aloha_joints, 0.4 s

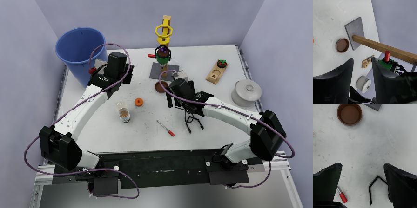R joints 44 83 57 -21 26 21, 306 -97 141, 74 11 -67, 20 -98 6, 83. L joints -28 83 76 -32 -17 -90, 391 127 262, 79 -6 -61, 57 -29 77, 35. Camera -158 35 957, 47 -2 -88, -5 -100 0
[-0.484, 1.443, 1.320, -0.559, -0.302, -1.574, 0.38, 0.767, 1.449, 0.988, -0.374, 0.446, 0.363, 0.91]

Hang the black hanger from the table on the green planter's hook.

[-0.392, 1.332, 1.217, -0.700, -0.362, -1.447, 0.38, 0.694, 1.459, 1.029, -0.606, 0.315, 0.385, 0.98]
